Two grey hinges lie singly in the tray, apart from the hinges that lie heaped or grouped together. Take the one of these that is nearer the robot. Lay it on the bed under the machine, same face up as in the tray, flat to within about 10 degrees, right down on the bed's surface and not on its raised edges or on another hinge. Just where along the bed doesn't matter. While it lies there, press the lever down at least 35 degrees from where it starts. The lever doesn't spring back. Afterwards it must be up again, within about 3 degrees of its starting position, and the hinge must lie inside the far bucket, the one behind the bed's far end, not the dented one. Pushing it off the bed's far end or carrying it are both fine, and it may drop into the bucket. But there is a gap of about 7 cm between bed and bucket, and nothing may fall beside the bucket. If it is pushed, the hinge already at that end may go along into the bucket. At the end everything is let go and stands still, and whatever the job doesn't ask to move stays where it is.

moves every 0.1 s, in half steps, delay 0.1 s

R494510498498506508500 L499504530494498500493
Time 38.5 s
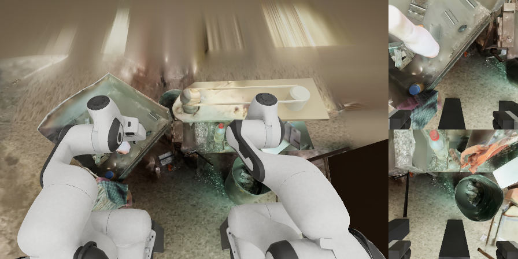C560 R557712356499600495600501506078e563624244 L425708353500600501600500508078e433624237

R486520497495510516500 L497510558486496497493
R480530495491516522500 L498516584480494497500
R482532495491514520500 L498518580478494497500
R480536495491514522494 L500522588474492497493
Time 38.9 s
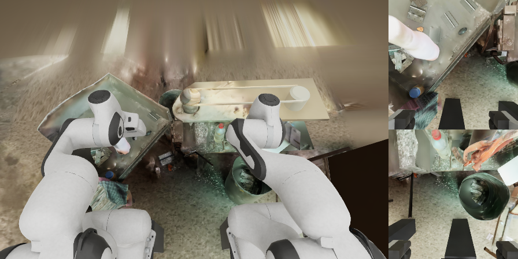C560 R556714355493600494600507502078e563623245 L425708359500600499600500509071e432621245

R476540497491516524494 L500522592472492495493
R474542497491516528500 L501520600472490495500
R478536499493514522500 L502516584476492495505
R478538499493514522500 L502518588474492495493
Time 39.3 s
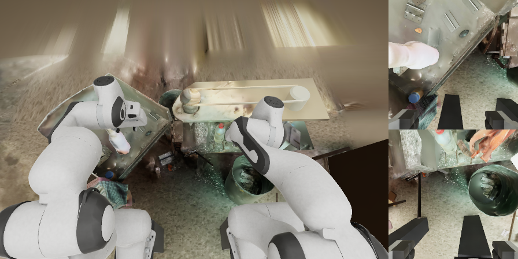C560 R553718354482598491598517493071e564622247 L424711371501599489599500511063e431617264

R476538499493514524500 L504518590474490495493
R474542497491516528500 L503518598472490493500
R478536499493512522500 L504516584476492495505
R478540499491512524494 L502524586476490495493
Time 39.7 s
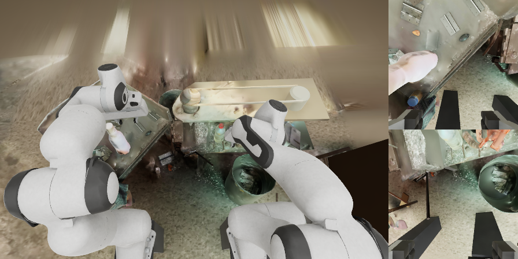C560 R551722353471595489595528485071e566621251 L423712382503598479599500513056e430618281

R476542499491514526494 L500528588476488495493
R474544497491516528500 L500530592476488495500
R474548497491518530500 L497540594474486493496
R472552497488520531500 L495550596474484493493
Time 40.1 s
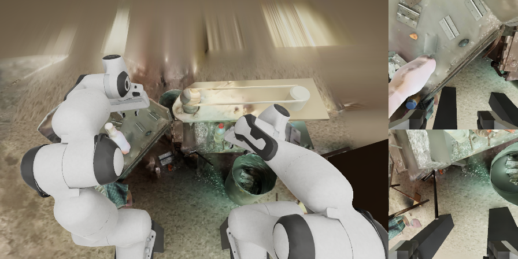C560 R547727353456589488588540475065e568620256 L423716395505595469598500517042e429623300

R474548497491518528500 L494550584478484493500
R474550497489518529494 L492562578480482495500
R472552497489520529494 L491568572480480495500
R476546497491518526500 L491560558484482495500
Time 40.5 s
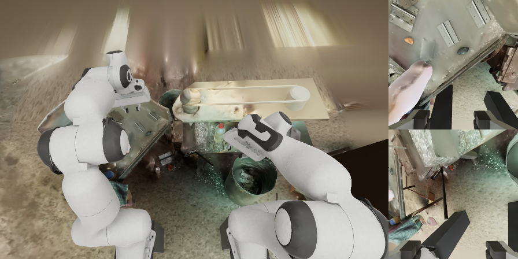C560 R544731352443582488579550465057e569619261 L423723405509592462597500523042e427630314

R478550497491518526500 L490570552486480495494
R476550497489518527500 L490576544488480495494
R478548497491518526500 L490572536490480496500
R478548497489516525494 L491580528492480496500
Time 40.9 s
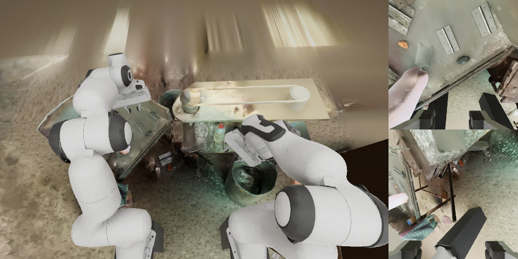C560 R540736351431572491567559455058e570618269 L421734411513590458595500530033e426638324

R478548495489516525494 L489588523494478496500
R476546495489516527500 L489594521496476498500
R476546495489516529500 L487600519498476498496
R476546495489516529500 L487602517500476498500
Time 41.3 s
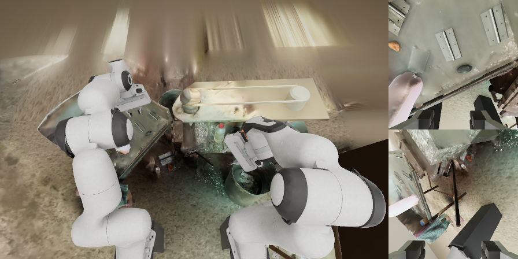C560 R536742351421561496553565446051e568618279 L419748414518588457592500540033e424645331

R476546497489516529500 L487602515500476498500
R478544499489516527494 L487598513500476500500
R480542501489514523494 L487588513500478500500
R484538503491512520500 L489576514500480500500
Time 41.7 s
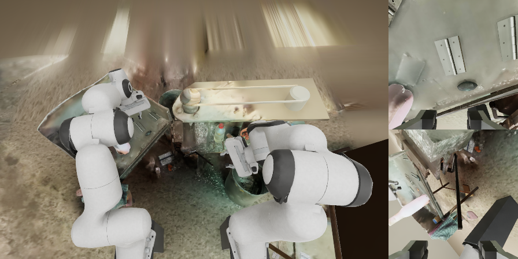C560 R533747349413550500539569439044e566618289 L418761414522588458588500547029e422651336

R488534505493510518500 L491562514502482500500
R490528506493508516500 L493550514502484500500
R492522506495506512500 L495536512502488500500
R492524506495506512500 L498522510500490498500
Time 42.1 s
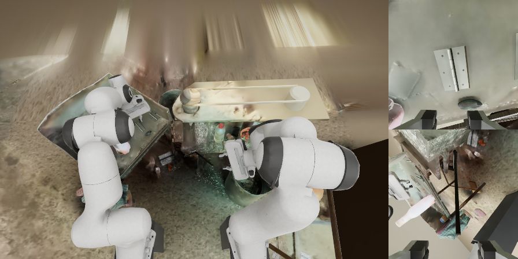C560 R532750349410543503530569434045e564620297 L416770415524588460585501553029e421655338

R490524506495508514500 L498512510500492498500
R490526504495508516500 L498506508500494498500
R490528504495508516500 L498506508
R492528504495508514500 L500506506
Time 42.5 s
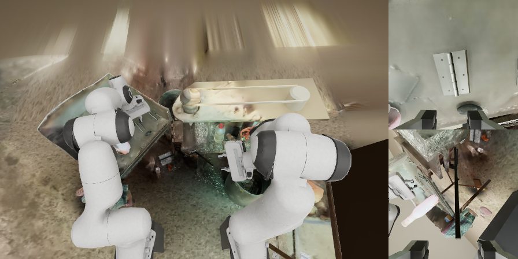C560 R530752349407537506524569432045e562622303 L416771416525588460584500554029e421657339

R494528504495510514500 L500506504
R496524504497508512500 L500506502
R498518504498506508500 L498504502
R500514506
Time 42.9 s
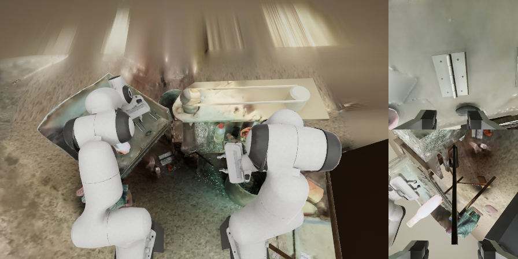C560 R529754348406532508517569430045e561624309 L416772416526588461583500555029e421657340

R500508506
R500506506
R500506506
R500506504
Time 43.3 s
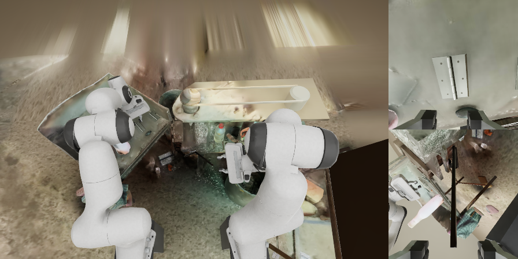C560 R529755349406532509516569429045e560625311 L416772417527588461583500556029e421658340

R500506502
R500506500
R498502500
hold
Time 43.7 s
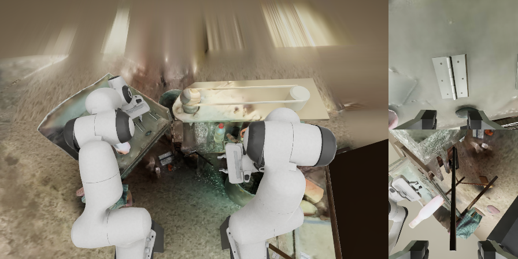C560 R529756349405531510515569429045e560626312 L416772417527588461583500556029e421658340

hold
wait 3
L500518502
L498534504
L498534504
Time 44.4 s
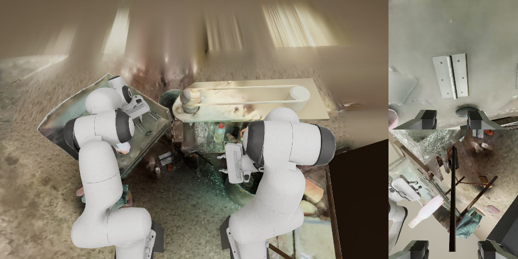C560 R529756349405531509515569429045e560626313 L416772416527588460583500556029e421658340

L498544508
L495546512
L495544514
L495542514
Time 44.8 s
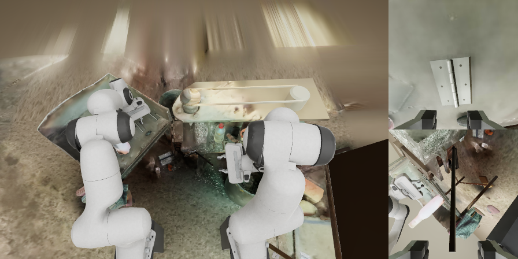C560 R529756349405531509515569429045e560626313 L416777416527587459583501556029e420661342

L495536514
L495528512506502500500
L495526512506502500500
L498526510506502500500
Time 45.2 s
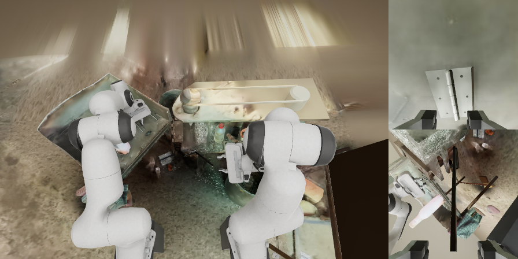C560 R529756349405531510515569429045e560626313 L416781416527587458583501556029e420664343

L498528510506502500500
L498530510506502500500
L498524510506502500500
L498520510506502500500
